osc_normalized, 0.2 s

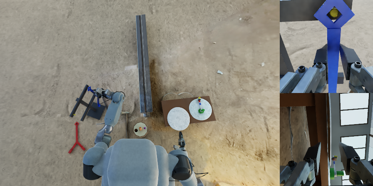R 207 -392 138, 100 5 5, -5 -6 100, 30. L 569 430 294, 33 90 -30, 94 -34 0, 18. Camera 79 -26 1516, 36 1 -93, 0 -100 -1

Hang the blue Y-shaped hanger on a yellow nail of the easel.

[0.000, 0.000, 0.000, 0.000, 0.000, 0.000, 0.42, 0.013, 0.021, -0.007, 0.000, 0.000, 0.000, 1.00]
